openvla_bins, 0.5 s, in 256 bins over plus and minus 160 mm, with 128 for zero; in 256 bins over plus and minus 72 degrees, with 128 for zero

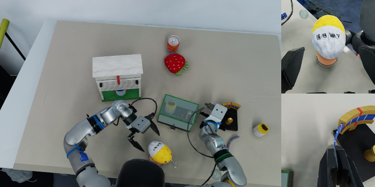R 327 84 1076, 41 -42 81, 87 43 -22, 2. L 35 179 918, 63 75 19, -67 66 -34, 81. Camera 1058, 1 -44 -90

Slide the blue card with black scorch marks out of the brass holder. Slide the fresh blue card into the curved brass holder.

138 117 134 128 137 147 0 128 128 128 128 128 128 254
